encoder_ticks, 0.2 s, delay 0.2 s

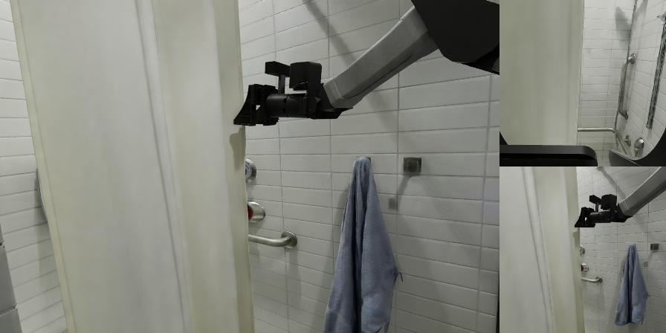R joints 8 148 123 32 -19 0, 715 153 203, 88 46 12, 45 -89 4, 60. Camera 80 443 163, 90 -42 -13, -43 -90 -6
2135,3732,3449,2413,1826,2051,60

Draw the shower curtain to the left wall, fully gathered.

2146,3811,3537,2322,1840,2048,60
